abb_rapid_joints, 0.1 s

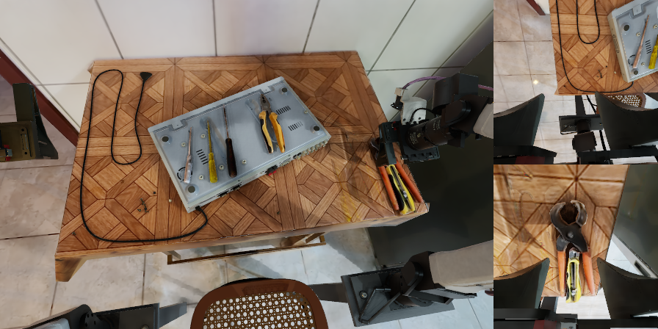R joints -19 94 56 -34 -6 -19, 296 -404 31, 31 1 -95, 2 -100 0, 80. L joints 12 77 83 -68 6 10, 278 359 229, 48 -1 -87, 1 -100 1, 86. Camera 46 58 589, 44 -12 -89, -13 -99 7
T_ROB_R: MoveAbsJ [-19.2,94.4,56.1,-34.4,-6.5,-19.1], vmax, fine, tool0;
T_ROB_R: g_MoveTo 79.8;
T_ROB_L: MoveAbsJ [12.1,76.8,83.2,-68.0,6.0,10.3], vmax, fine, tool0;
T_ROB_L: g_MoveTo 85.9;

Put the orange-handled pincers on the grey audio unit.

T_ROB_R: MoveAbsJ [-19.1,95.5,54.1,-30.4,-6.5,-19.4], vmax, fine, tool0;
T_ROB_R: g_MoveTo 80.3;
T_ROB_L: g_MoveTo 87.0;
